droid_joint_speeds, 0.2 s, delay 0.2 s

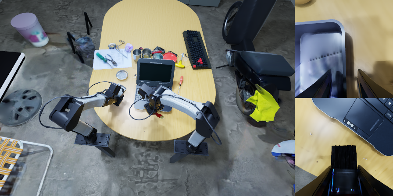R joints 57 94 76 -66 2 22, 177 -52 122, 7 6 -100, 57 -82 0, 39. L joints -26 84 34 -11 -11 6, 295 200 28, 52 -4 -85, -44 -87 -22, 39. Camera -198 -31 987, 47 2 -88, 8 -100 2

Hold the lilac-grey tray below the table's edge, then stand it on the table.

[0.00, 0.01, 0.00, 0.00, 0.00, 0.00, 1.00, -0.01, 0.00, 0.00, 0.00, -0.04, -0.04, 1.00]
